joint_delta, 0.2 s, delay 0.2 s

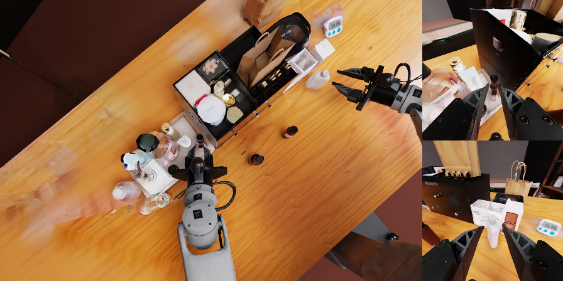R joints -103 -78 111 -108 -1 27 42, 471 -275 124, 86 31 -40, 34 -94 0, 44. L joints 43 -34 -24 -85 -64 23 -8, 574 193 123, 65 -45 -62, -57 -82 0, 25. Camera 476 222 918, 11 -9 -99, -63 -78 0

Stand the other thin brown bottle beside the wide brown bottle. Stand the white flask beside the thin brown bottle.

R501500499501499499500499 L499498501500500499501499
